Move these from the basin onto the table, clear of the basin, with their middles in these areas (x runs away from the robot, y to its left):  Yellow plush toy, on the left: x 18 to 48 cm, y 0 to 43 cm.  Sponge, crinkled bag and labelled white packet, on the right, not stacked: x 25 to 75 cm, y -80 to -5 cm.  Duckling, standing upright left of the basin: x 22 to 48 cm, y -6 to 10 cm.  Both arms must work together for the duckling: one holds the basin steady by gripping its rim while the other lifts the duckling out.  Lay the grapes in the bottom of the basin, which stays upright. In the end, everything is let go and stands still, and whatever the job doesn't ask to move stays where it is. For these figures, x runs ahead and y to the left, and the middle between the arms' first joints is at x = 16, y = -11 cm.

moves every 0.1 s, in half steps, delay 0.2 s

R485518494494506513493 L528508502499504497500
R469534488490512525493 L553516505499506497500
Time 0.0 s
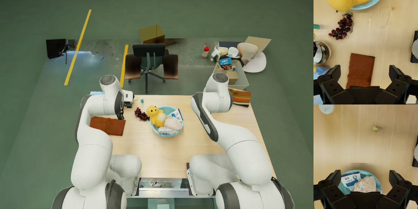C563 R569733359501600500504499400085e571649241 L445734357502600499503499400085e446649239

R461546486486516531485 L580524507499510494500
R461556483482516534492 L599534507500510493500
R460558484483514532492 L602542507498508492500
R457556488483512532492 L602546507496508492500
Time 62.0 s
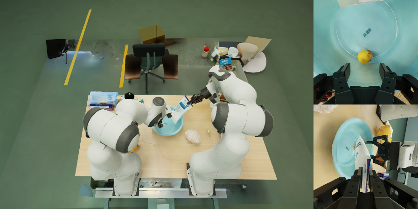C563 R553755382422556471448417481010e578647309 L500792362499600500535501406053e456644299

L503504502
L505502503
L504500505
L504498505
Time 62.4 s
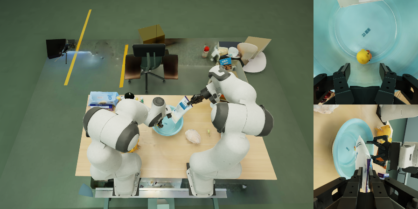C563 R553756382422556471448417481010e578648309 L500792362500600500535500406053e455644299

L501498506
hold
hold
R529500508499506504490
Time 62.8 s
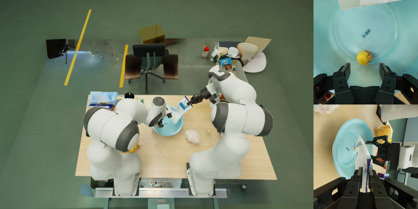C563 R553756382422556471448417481010e578648309 L500792362500600500535500406053e455644300

R557502515497510508490
R583502521497514512490
R597502525496516517490
R601502526495518518490
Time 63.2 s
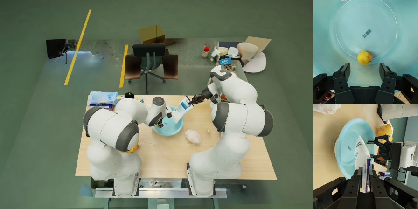C563 R557757383421556473447417482010e579648310 L500792362500600500535500406053e455644300

R570500521496512517490
R563502524496512517490
R562502526498512518490
R572504530496516519490
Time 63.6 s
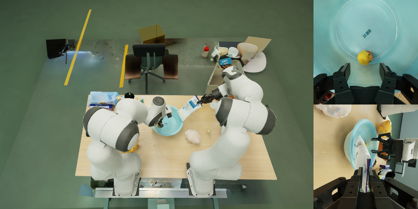C563 R572758385417551479450414487010e584651315 L500792362500600500535500406053e455644300

R560502526498514518490
R562514526498516520490
R562526526498516520490
R567536526497518522490
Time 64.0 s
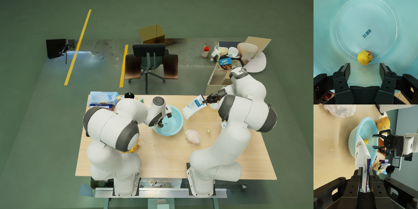C563 R582760388413547483454412492010e589655319 L500792362500600500535500406053e455644300

R550528522498514520490
R535542519499510516490
R518556517501506513490
R509568516500502510490
